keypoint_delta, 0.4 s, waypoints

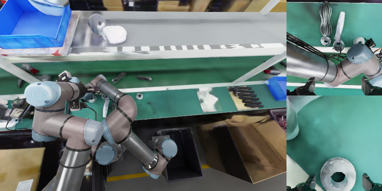R -461 957 374, 1 100 -1, -64 0 -77, 87. L -291 552 273, -3 87 50, -99 3 -10, 87. Camera 988, 5 92 40, 100 -6 0

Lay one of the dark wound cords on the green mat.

R500485501503499504497499497 L500500500496500500504500500
